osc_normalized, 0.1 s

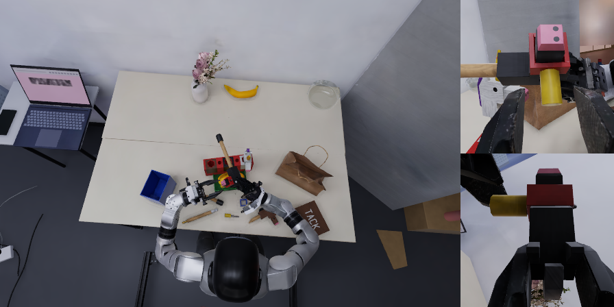R 295 13 243, 34 81 48, 19 -56 81, 26. L 269 76 244, 38 -90 20, -91 -40 -7, 34. Camera 66 27 1124, 35 2 -93, 8 -100 1

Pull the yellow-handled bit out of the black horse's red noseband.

[0.000, 0.000, 0.000, 0.000, 0.000, 0.000, 1.00, 0.006, -0.005, 0.000, 0.000, 0.000, 0.000, 0.18]
